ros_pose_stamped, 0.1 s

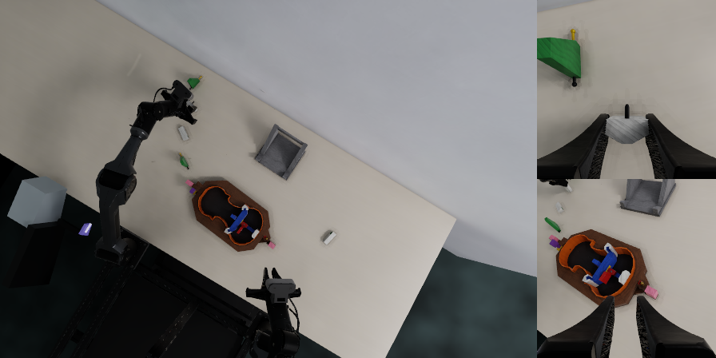R 225 -184 244, 49 48 -73, 42 -86 -29, 20. L 582 377 47, 49 -13 -86, -25 -97 0, 35. Camera 399 -84 1314, 7 5 -100, 50 -86 -1
right_pose: {position: {x: 0.2245, y: -0.1835, z: 0.2435}, orientation: {x: -0.916, y: -0.159, z: -0.305, w: 0.209}}
right_gripper: {position: 0.0198}
left_pose: {position: {x: 0.5819, y: 0.3768, z: 0.0472}, orientation: {x: 0.957, y: -0.124, z: 0.259, w: 0.033}}
left_gripper: {position: 0.0348}

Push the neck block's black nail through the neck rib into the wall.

right_pose: {position: {x: 0.2252, y: -0.1805, z: 0.2442}, orientation: {x: -0.919, y: -0.136, z: -0.294, w: 0.226}}
right_gripper: {position: 0.0202}
left_pose: {position: {x: 0.5788, y: 0.3698, z: 0.0504}, orientation: {x: 0.959, y: -0.113, z: 0.257, w: 0.043}}
left_gripper: {position: 0.0000}
